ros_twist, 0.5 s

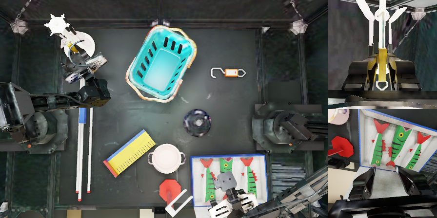R -248 -220 118, 2 1 -100, 34 -94 -1, 60. L 276 308 147, 84 52 -16, -53 85 -1, 9. Camera -1 3 888, 9 -1 -100, 0 -100 1

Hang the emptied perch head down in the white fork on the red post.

right_twist: {linear: {x: 0.010, y: 0.028, z: -0.047}, angular: {x: -0.05, y: 0.01, z: -0.53}}
right_gripper: {position: 0.060}
left_twist: {linear: {x: 0.000, y: 0.000, z: 0.000}, angular: {x: 0.00, y: 0.00, z: 0.00}}
left_gripper: {position: 0.004}
